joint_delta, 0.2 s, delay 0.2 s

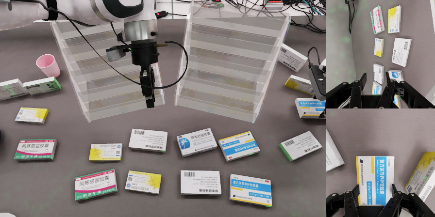R joints -3 11 -2 -150 0 161 -91, 427 -553 36, -1 0 -100, 100 -3 -1, 73. L joints -31 32 -11 -87 -24 90 -128, 348 59 222, -64 -8 -76, 76 0 -65, 50. Camera -23 2 799, 52 3 -86, 0 -100 -4

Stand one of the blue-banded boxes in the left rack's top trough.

R532368524446491426565501 L500503500503500500499501
